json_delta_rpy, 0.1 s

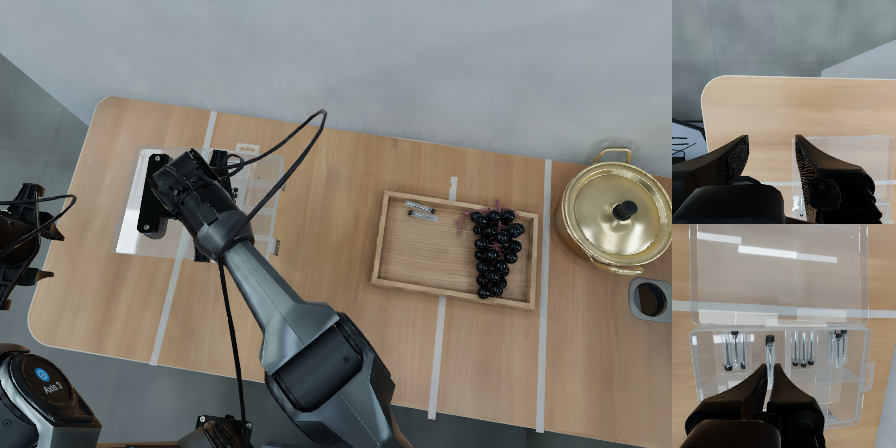R 341 234 52, 11 12 -99, 99 5 12, 8. L 224 446 106, 3 3 -100, 100 6 3, 49. Camera 165 8 750, 27 5 -96, 18 -98 0

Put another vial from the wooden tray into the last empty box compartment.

{"right": {"position": {"x": -0.1, "y": 0.1, "z": -2.4}, "rotation": {"roll": -0.1, "pitch": 0.2, "yaw": 0.0}, "grip": 0.02}, "left": {"grip": 0.51}}
